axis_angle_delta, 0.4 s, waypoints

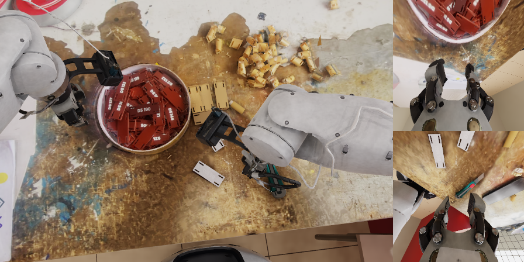R 369 -114 119, 0 0 -100, 76 -65 0, 45. L 513 250 146, -1 0 -100, -94 -33 1, 45. Camera 239 27 820, 29 -3 -96, -12 -99 0

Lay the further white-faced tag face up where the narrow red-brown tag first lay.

done
